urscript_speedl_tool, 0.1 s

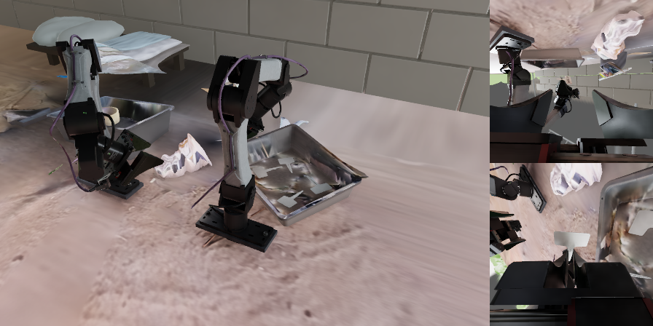R -36 594 1011, -65 74 16, 75 58 32, 10. L -261 593 934, 60 68 42, -52 -6 85, 87. Camera 790, 0 56 83, 100 1 0

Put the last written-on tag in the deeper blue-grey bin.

speedl(in_tool([0.006, -0.027, 0.010, 0.06, 0.00, 0.09]), a=5) # right
rq_move(255) # right
speedl(in_tool([0.000, 0.000, 0.000, 0.00, 0.00, 0.00]), a=5) # left
rq_move(0) # left
